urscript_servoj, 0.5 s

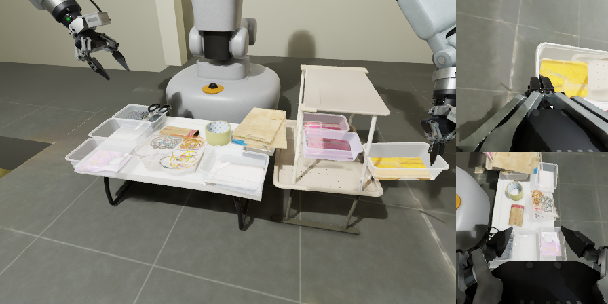R joints 26 35 -65 87 38 -16 -61, 508 -142 242, 3 57 -82, 100 3 5, 91. L joints 156 28 -46 -40 -129 4 38, 461 719 42, 50 -4 -86, 7 -99 9, 2. Camera 1086 309 450, -79 -20 -58, -24 97 -1
servoj([0.4523, 0.6043, -1.1364, 1.5127, 0.6578, -0.2769, -1.0598]) # right
rq_move(3) # right
servoj([2.7218, 0.4807, -0.8048, -0.7040, -2.2551, 0.0760, 0.6674]) # left
rq_move(249) # left

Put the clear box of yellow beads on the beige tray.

rq_move(0) # right
servoj([2.5328, 0.4495, -0.7604, -1.0260, -2.2072, 0.0288, 0.4644]) # left
rq_move(255) # left
